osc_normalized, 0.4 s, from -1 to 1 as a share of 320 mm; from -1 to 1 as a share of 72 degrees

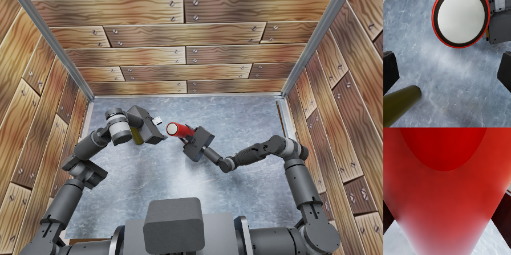R 544 -23 110, 77 58 -28, 63 -59 50, 65. L 484 84 261, 28 -36 -89, -88 -47 -8, 86. Camera 7 -35 1117, 49 -3 -87, -7 -100 -1

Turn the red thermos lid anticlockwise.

[0.000, 0.000, 0.000, 0.000, 0.000, 0.000, -0.22, 0.003, -0.090, 0.034, -0.012, -0.039, -0.031, -1.00]
